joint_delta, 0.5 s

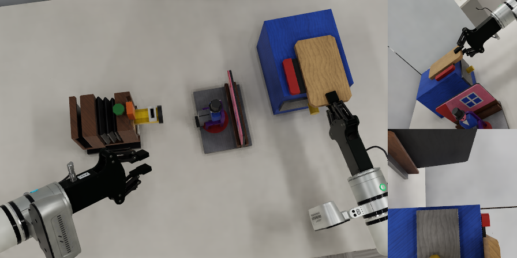R joints -4 115 -125 -38 -154 62 94, 396 -252 120, 98 18 0, 0 0 100, 11. L joints -14 -75 140 87 23 29 -19, 324 87 163, 37 -82 -44, -76 0 -65, 20. Camera 168 24 921, 26 -4 -97, -14 -99 0

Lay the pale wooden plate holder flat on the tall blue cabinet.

R507504501516499511503515 L500500500500500500500499
